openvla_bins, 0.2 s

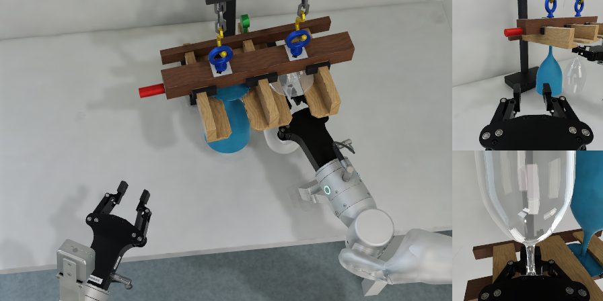R 100 -88 1017, -45 -82 37, -89 40 -20, 9. L -138 67 929, 37 -88 28, 93 34 -17, 29. Camera 1040, 0 -45 -89

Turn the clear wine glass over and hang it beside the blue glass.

127 123 131 128 128 128 0 128 128 128 128 128 128 111
